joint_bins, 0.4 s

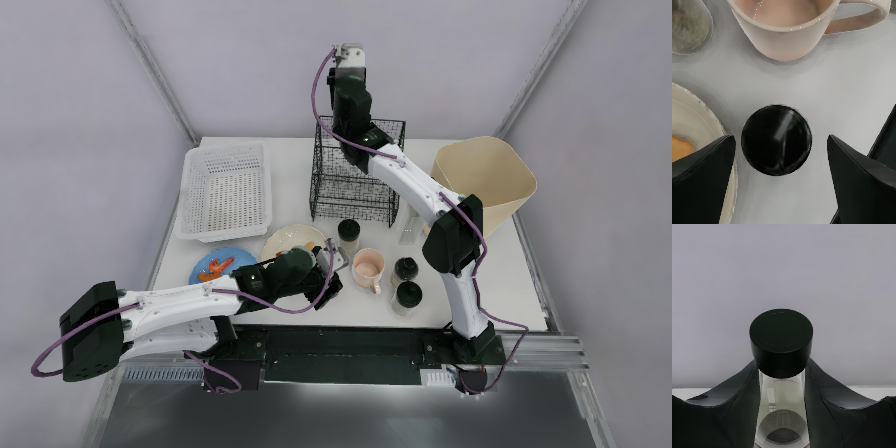R joints 39 126 124 8 40 -6, 554 -3 382, 99 -3 10, -3 -100 3, 27. L joints -61 62 28 -3 0 0, 149 39 87, 38 -69 -62, -87 -49 0, 67. Camera -123 10 837, 51 2 -86, 2 -100 -1

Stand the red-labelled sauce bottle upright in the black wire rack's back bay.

127 128 89 158 128 133 0 129 128 128 128 129 128 194
